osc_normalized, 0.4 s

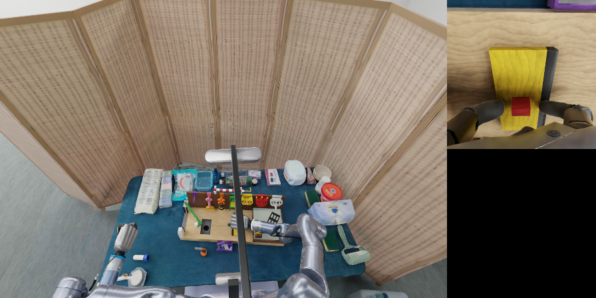R 428 -59 53, 27 -2 -96, 11 99 1, 40, tips -13 95 123, -23 134 135, -28 81 85, -45 82 78, -63 85 73. L 323 488 262, 51 48 -71, 82 -52 23, 62, tips -2 83 133, 13 138 149, 16 84 79, 34 90 74, 51 88 66. Camera -105 22 1252, 69 -2 -73, -5 -100 -2

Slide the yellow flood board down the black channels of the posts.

[0.000, -0.001, 0.000, 0.000, 0.000, 0.000, 1.00, 0.016, 0.035, -0.053, 0.000, -0.053, -0.009, 0.000, 0.000, 0.000, 0.000, 0.000, 0.000, 0.000, 0.000, 0.000, 0.000, 0.000, 0.000, 0.000, 0.000, 0.000, -0.34, 0.000, 0.000, 0.000, 0.000, 0.000, 0.000, 0.000, 0.000, 0.000, 0.000, 0.000, 0.000, 0.000, 0.000, 0.000]
